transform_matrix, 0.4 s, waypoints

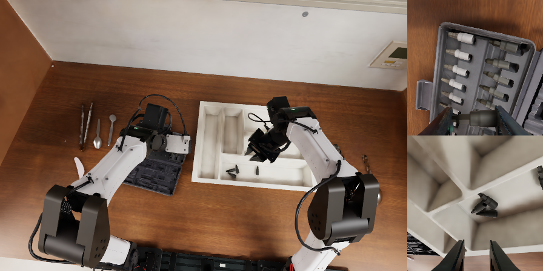R 347 -105 106, -12 40 -91, -59 -77 -25, 22. L 361 179 94, 34 -13 -93, -94 -6 -33, 34. Camera 58 35 845, 43 3 -90, 10 -99 2
right matrix: 0.798 -0.590 -0.122 0.347 -0.506 -0.767 0.396 -0.105 -0.327 -0.254 -0.910 0.106; gripper: 0.022
left matrix: 0.017 -0.942 0.335 0.361 -0.990 -0.062 -0.126 0.179 0.140 -0.330 -0.934 0.094; gripper: 0.034

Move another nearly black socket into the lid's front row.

right matrix: 0.954 -0.299 0.027 0.335 -0.298 -0.936 0.187 -0.133 -0.031 -0.186 -0.982 0.097; gripper: 0.021
left matrix: -0.093 -0.985 0.149 0.370 -0.995 0.085 -0.058 0.214 0.045 -0.154 -0.987 0.080; gripper: 0.028
